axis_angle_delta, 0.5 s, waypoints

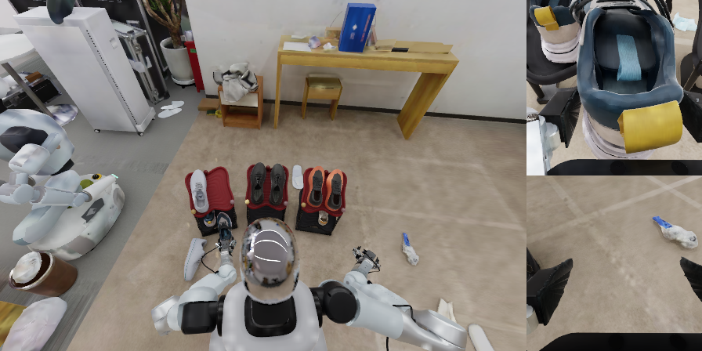R 295 -596 329, 62 -63 -47, -71 -70 0, 93. L 510 227 180, 92 11 -39, 11 -99 -2, 74. Camera -128 24 1557, 64 -4 -77, -7 -100 0

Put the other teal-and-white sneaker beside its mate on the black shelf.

right position: 0.0 0.0 0.0; gripper: 9.4
left position: 10.7 1.2 0.5; rotation: -0.06 -0.59 0.81 6.3; gripper: 3.3
